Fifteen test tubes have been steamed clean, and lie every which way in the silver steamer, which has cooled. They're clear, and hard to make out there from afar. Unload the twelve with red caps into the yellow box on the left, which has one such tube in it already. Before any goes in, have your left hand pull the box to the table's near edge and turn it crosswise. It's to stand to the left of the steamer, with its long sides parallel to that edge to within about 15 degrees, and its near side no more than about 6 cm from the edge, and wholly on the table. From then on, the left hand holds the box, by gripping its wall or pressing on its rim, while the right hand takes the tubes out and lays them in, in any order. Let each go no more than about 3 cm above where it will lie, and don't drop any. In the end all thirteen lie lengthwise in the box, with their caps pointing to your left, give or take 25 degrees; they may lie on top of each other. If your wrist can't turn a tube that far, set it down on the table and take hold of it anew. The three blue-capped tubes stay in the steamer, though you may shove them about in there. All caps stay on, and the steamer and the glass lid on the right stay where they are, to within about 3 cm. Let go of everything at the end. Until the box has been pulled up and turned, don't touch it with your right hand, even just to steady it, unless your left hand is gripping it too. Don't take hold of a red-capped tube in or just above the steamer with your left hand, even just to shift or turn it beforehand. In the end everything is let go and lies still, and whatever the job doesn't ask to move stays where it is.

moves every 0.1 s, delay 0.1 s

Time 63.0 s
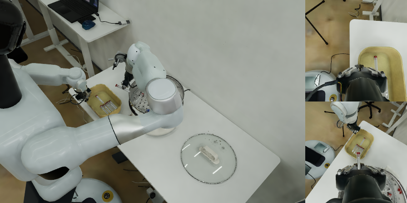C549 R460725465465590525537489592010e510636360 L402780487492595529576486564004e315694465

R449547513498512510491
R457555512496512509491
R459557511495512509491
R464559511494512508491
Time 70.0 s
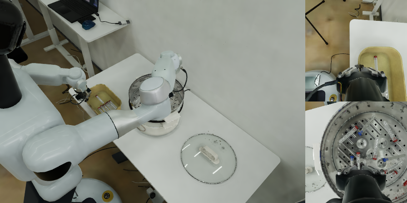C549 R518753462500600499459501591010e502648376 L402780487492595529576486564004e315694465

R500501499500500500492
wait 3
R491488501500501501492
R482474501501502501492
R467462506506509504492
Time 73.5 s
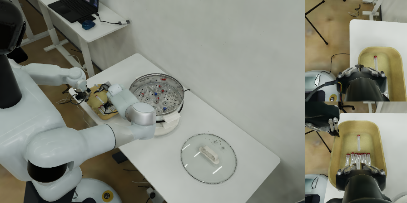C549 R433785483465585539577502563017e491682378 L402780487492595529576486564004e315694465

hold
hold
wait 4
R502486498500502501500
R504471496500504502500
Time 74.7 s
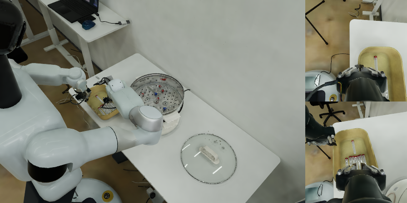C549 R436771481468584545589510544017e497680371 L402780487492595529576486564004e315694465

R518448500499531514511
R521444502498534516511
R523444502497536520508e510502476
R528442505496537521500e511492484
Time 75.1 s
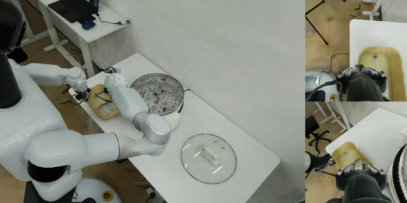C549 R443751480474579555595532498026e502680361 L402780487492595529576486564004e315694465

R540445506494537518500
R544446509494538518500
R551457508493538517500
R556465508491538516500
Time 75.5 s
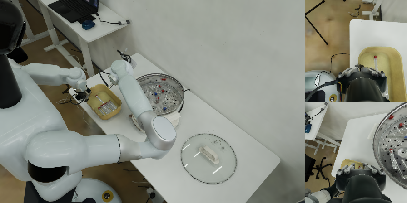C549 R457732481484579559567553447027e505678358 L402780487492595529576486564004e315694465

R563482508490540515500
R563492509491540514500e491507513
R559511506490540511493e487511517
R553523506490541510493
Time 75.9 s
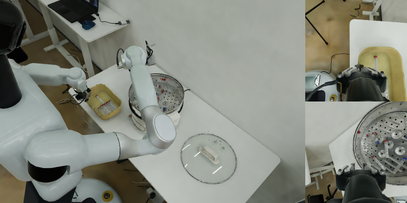C549 R483726483500586552514551415027e504678361 L402780487492595529576486564004e315694465

R545532504491539508494
R541534505492538506500
R528531504494529504500
R516525504496520502500
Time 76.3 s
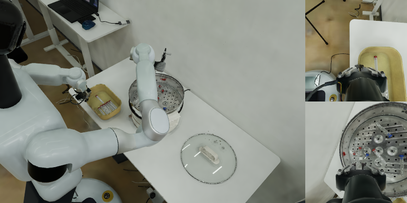C549 R501737485516592536461540417021e498680370 L402780487492595529576486564004e315694465

R506514502498510501500
R500506500
hold
hold
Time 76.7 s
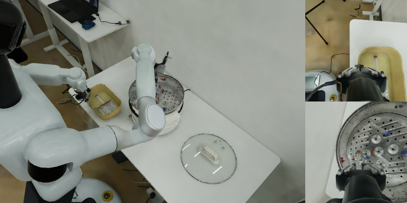C549 R504742486520593532450537422021e495681374 L402780487492595529576486564004e315694465

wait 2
R502513503499499500500
R504524507499498500500
R503526506
R501521504
R500514504
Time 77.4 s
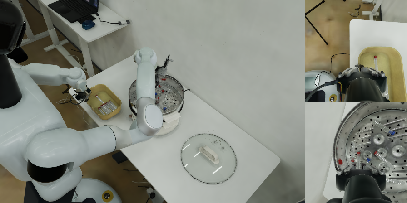C549 R506749488519593531451537421021e493682376 L402780487492595529576486564004e315694465

R500511503
R500508502500499500494
R500507501500499500494
R499504501500500500495
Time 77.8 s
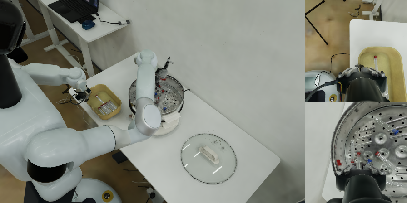C549 R506753489519593532452537421018e491684377 L402780487492595529576486564004e315694465

R499503500
R499502499500500500486
R499501499500500500486
R499500500500500500492
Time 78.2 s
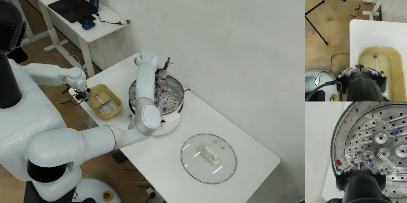C549 R506753490519593532452537421010e491684377 L402780487492595529576486564004e315694465

R500500499500500500492
R500500500500500500492
hold
R497487496500499500492
R493473491500497500492
R490464493503488499492
R488464494504480498492
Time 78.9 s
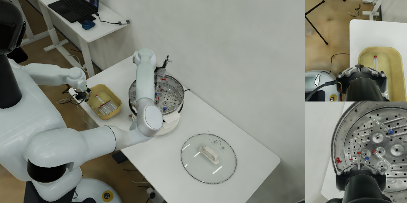C549 R503748487517593533455537418010e494683374 L402780487492595529576486564004e315694465

R477459491507469497492
R467451491510460495492
R456455491511458492492
R449463492512459490492
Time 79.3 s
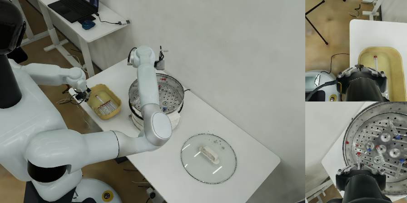C549 R491732484502588547500547411010e501680364 L402780487492595529576486564004e315694465

R439483491512459488492
R437498489512460486492e502510484
R437520487510460484492e498514488
R439532487509461484492
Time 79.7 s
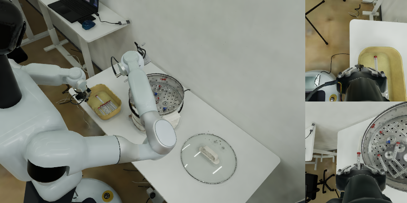C549 R468726482487580558557554439010e504681357 L402780487492595529576486564004e315694465

R446545485507461482492
R451550486506462481491
R457555487504463481492e501486515
R460556490503463481492e503468528
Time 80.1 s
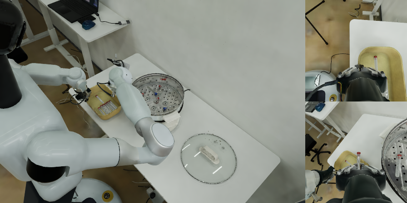C549 R447743479475578557591538488010e503684357 L402780487492595529576486564004e315694465

R473558494503462479492
R478560497502461480492
R483557499501465483492e483473547
R488550503501469485492e478474547
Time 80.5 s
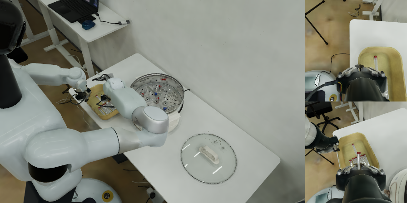C549 R434766477467583545590514540010e501675369 L402780487492595529576486564004e315694465

R495539504501479489492
R496531505501488494492
R497523504500494497492
R497519502
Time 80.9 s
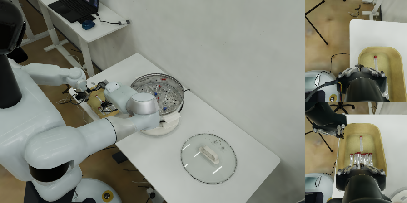C549 R431781479467587538577502563010e494670381 L402780487492595529576486564004e315694465

R497510502500500500514
R498505499500500500508
R499502498500500500505
hold
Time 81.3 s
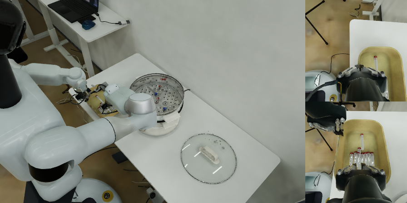C549 R431785479467587537577502564018e492672383 L402780487492595529576486564004e315694465

hold
hold
hold
hold
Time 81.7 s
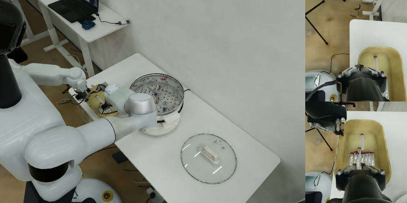C549 R430785479467587537577502564018e492672383 L402780487492595529576486564004e315694465

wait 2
R503479498
R507459495
R515440499504498500500
R521434500507496499500
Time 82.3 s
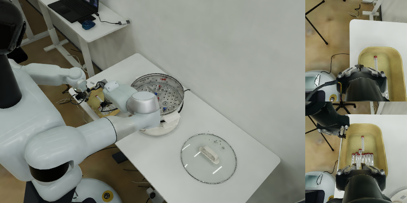C549 R431775477466587537576502564018e496666380 L402780487492595529576486564004e315694465

R528433502507496498500
R532434505507497498500
R538438508506497496513
R543442509505497495513e509449484
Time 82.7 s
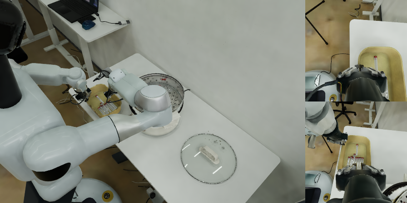C549 R441751477466584542573495569019e504650372 L402780487492595529576486564004e315694465

R549447511505497494509e505449486
R556452510504497493500
R563462510502498491500
R567468511501498490500
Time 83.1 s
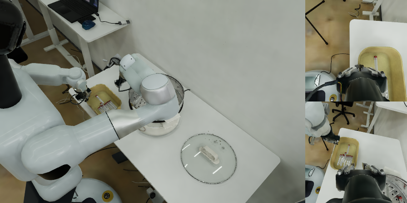C549 R459731480469584545568487572029e507634367 L402780487492595529576486564004e315694465

R569480509499498488500
R572489509498499487500
R569502508496498486493
R567511508495498485493
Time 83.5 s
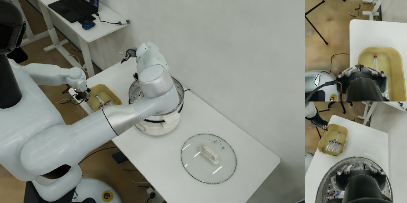C549 R486725483481589542562478575029e505626367 L402780487492595529576486564004e315694465

R563522507494498485495e491513521
R561528507494498484500e491522524
R549535507493499486500
R541537507493498487500
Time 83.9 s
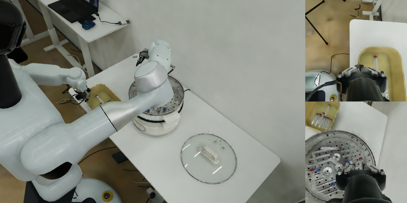C549 R512734486501594534554471579023e501629374 L402780487492595529576486564004e315694465

R521523505496499492500
R506509502e498511505
Re501506500
hold
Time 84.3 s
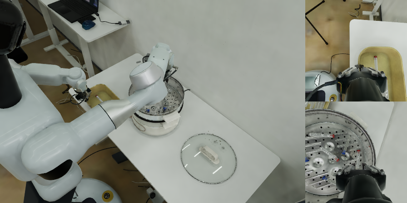C549 R519741487509595529550470581023e498635381 L402780487492595529576486564004e315694465

hold
hold
hold
hold
